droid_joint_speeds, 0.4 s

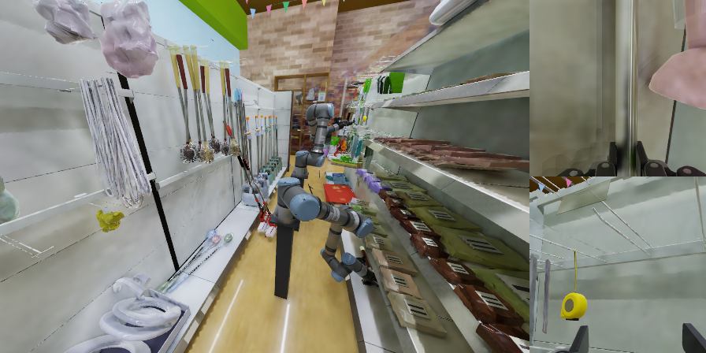R joints 165 -102 -121 70 47 -20, -439 -764 1043, -83 -45 34, -47 88 0, 79. L joints -236 -207 -66 51 71 -76, -626 201 31, -75 -13 -64, -63 -15 76, 18. Camera -112 1117 1093, 29 -89 -37, -95 -31 0

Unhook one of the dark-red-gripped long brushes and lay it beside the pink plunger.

[0.02, -0.21, 0.26, 0.00, 0.02, -0.04, 0.10, 0.00, 0.00, 0.00, 0.00, 0.00, 0.00, 0.61]
